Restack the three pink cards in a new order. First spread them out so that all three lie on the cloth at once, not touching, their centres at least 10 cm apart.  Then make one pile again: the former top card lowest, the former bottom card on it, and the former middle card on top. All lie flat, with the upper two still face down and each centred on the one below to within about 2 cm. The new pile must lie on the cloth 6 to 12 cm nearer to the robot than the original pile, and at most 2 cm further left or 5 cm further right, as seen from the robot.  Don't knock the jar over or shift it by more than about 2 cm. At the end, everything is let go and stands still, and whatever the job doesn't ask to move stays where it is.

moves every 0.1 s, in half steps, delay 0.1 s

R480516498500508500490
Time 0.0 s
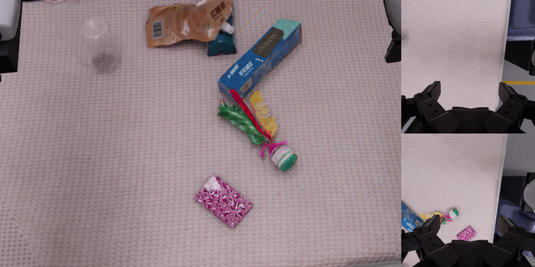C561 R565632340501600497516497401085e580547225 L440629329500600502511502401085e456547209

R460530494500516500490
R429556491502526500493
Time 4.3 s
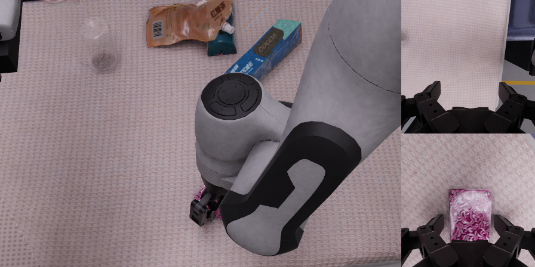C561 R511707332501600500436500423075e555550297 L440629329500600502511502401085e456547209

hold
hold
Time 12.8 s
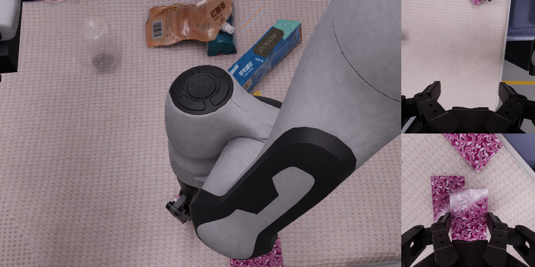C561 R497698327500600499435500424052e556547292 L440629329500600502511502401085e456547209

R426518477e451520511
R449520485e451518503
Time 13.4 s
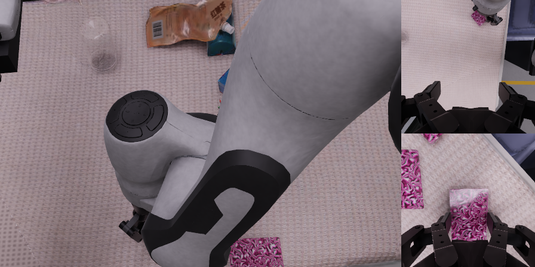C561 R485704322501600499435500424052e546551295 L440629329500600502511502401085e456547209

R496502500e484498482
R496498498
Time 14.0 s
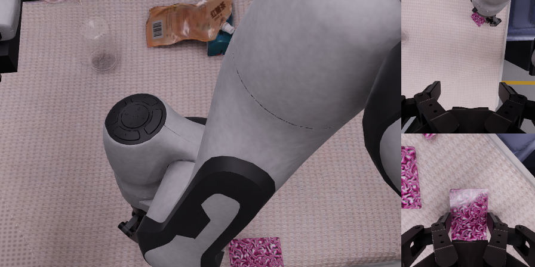C561 R484705323501600499435500424052e544552294 L440629329500600502511502401085e456547209

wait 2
R500498500500500500517
R500500500500498500517
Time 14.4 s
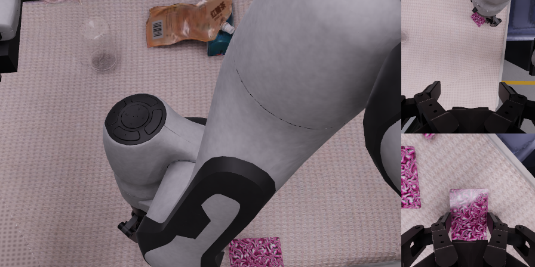C561 R484705323501600499435500424052e544552293 L440629329500600502511502401085e456547209

R510484503500500500517
R520470506500502500510
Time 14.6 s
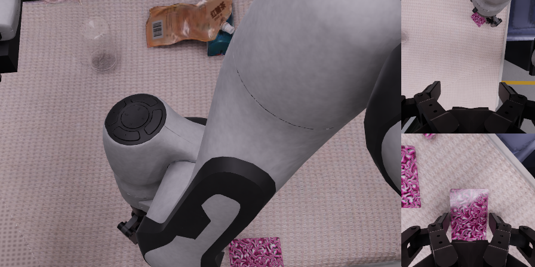C561 R484705323500600499435500424063e545551293 L440629329500600502511502401085e456547209

R551464517e534470461
R574472523e538472463
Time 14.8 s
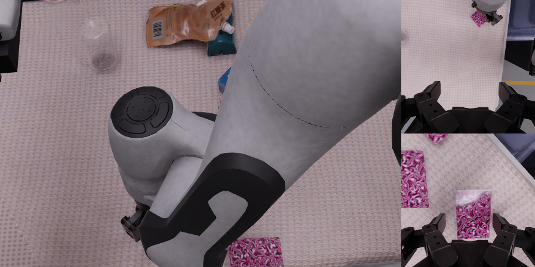C561 R487701324500600500435500424069e547549291 L440629329500600502511502401085e456547209

R593492531
R597506535
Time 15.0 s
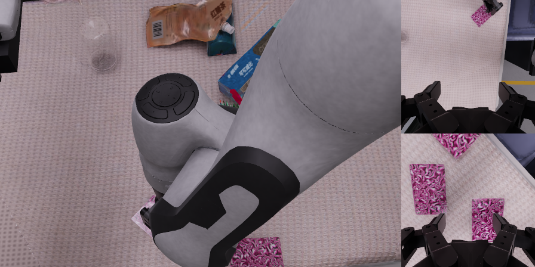C561 R498699327501600499434500424069e552546288 L440629329500600502511502401085e456547209

R574520529
R548524519
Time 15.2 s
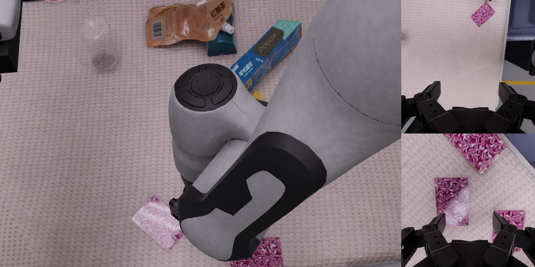C561 R506700330501600499434500425069e554546288 L440629329500600502511502401085e456547209

R519522508
R514522505
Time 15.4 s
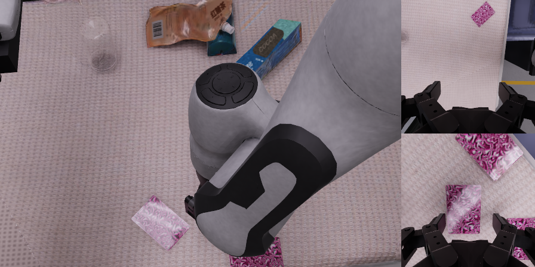C561 R510702332501600499434500425069e555546290 L440629329500600502511502401085e456547209

R506518505
R502514502
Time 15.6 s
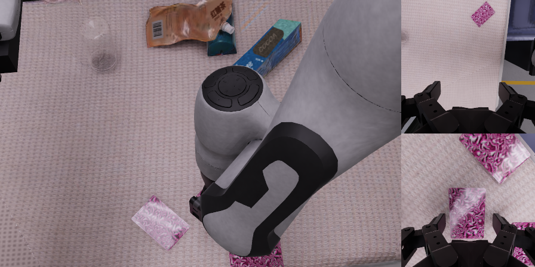C561 R511704332500600499435500424069e554547292 L440629329500600502511502401085e456547209

R498508502
R498502502
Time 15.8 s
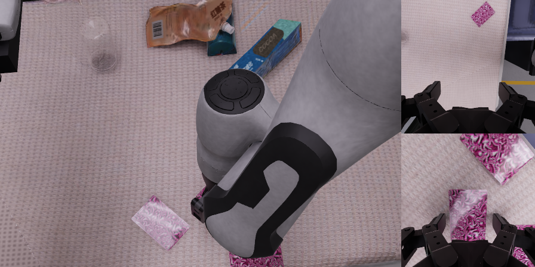C561 R511705332500600499435500424069e553548293 L440629329500600502511502401085e456547209

hold
hold
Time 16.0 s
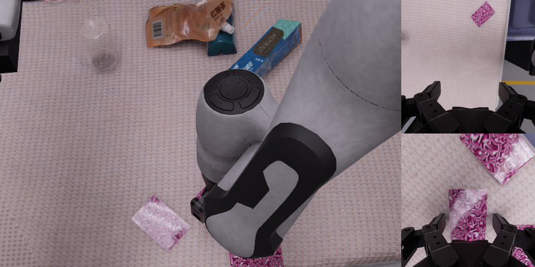C561 R511705332500600499435500424069e553548293 L440629329500600502511502401085e456547209

hold
hold
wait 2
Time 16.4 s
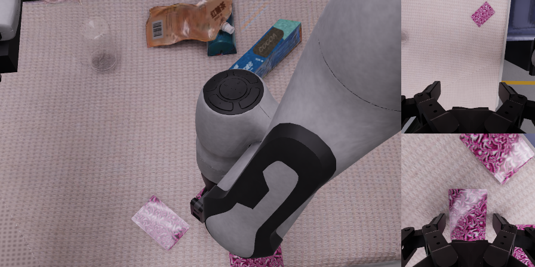C561 R511705332500600499435500424069e553548293 L440629329500600502511502401085e456547209

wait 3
R500502502
R502502504
hold
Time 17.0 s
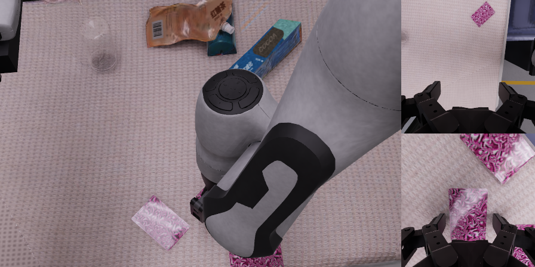C561 R511706332501600499435500424069e553548293 L440629329500600502511502401085e456547209

hold
hold
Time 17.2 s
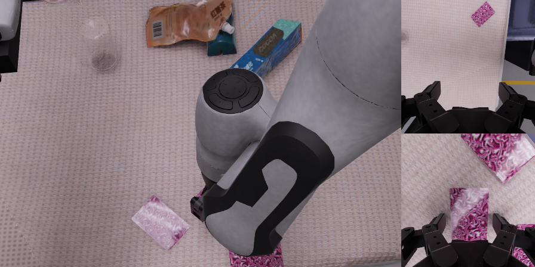C561 R511706333501600499435500424069e553548293 L440629329500600502511502401085e456547209

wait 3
R500500500500500500478
R500500500500502500478
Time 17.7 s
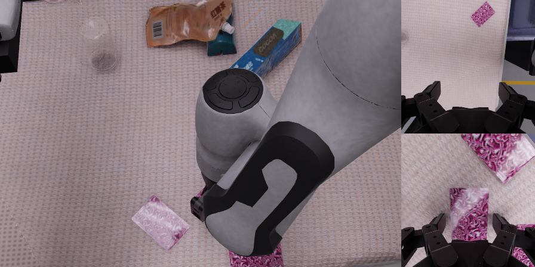C561 R511706333501600499435500424068e553548293 L440629329500600502511502401085e456547209

R500500500500502500481
R502500500500502500490
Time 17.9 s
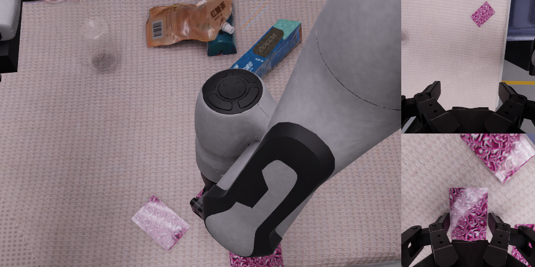C561 R511705332500600499434500425055e553548293 L440629329500600502511502401085e456547209

R504504500500500500494
R502502500500500500494
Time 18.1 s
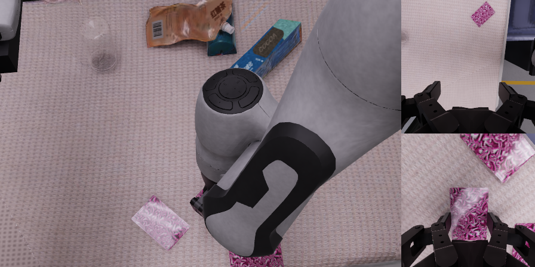C561 R511705333500600500434500425052e553548293 L440629329500600502511502401085e456547209

R502502500500500500494
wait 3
R505486492498486500468
R509470487498474500490
